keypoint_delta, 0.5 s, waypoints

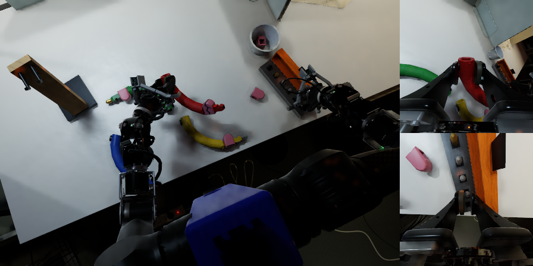R 321 854 258, -16 93 32, 90 0 43, 12. L -99 789 284, 34 44 83, 83 -56 -4, 30. Camera 919, 0 99 16, 100 0 0

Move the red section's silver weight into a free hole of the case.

R499512500509498505488498495 L501500500474517501524484498
